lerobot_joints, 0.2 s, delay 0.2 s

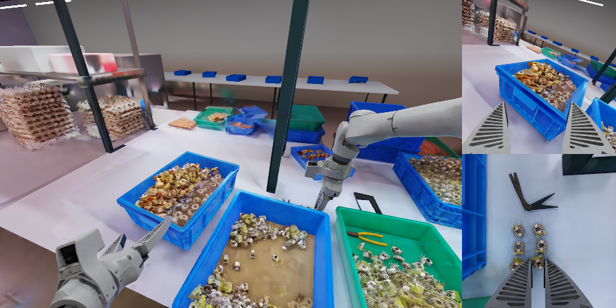R joints 30 -47 -126 -78 45 -38 51, 421 -320 24, 3 8 -100, 93 -38 0, 23. L joints 141 -18 -10 -166 -18 31 -11, 212 261 165, 92 0 -38, 13 -94 32, 119. Base. Camera -119 26 594, 87 0 -50, 0 -100 0
{"right_j1.pos": 30.1, "right_j2.pos": -47.0, "right_j3.pos": -126.5, "right_j4.pos": -77.6, "right_j5.pos": 44.8, "right_j6.pos": -38.3, "right_j7.pos": 50.9, "right_grip.pos": 19, "left_j1.pos": 140.7, "left_j2.pos": -17.7, "left_j3.pos": -9.7, "left_j4.pos": -166.3, "left_j5.pos": -17.5, "left_j6.pos": 31.4, "left_j7.pos": -11.0, "left_grip.pos": 99, "forward.pos": 0.0, "left.pos": 0.0, "turn_left.pos": 0.0}

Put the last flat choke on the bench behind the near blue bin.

{"right_j1.pos": 30.1, "right_j2.pos": -47.3, "right_j3.pos": -126.4, "right_j4.pos": -77.7, "right_j5.pos": 44.6, "right_j6.pos": -38.4, "right_j7.pos": 50.8, "right_grip.pos": 27, "left_j1.pos": 140.7, "left_j2.pos": -17.7, "left_j3.pos": -9.7, "left_j4.pos": -166.3, "left_j5.pos": -17.5, "left_j6.pos": 31.4, "left_j7.pos": -11.0, "left_grip.pos": 99, "forward.pos": -0.2, "left.pos": -0.2, "turn_left.pos": 0.0}
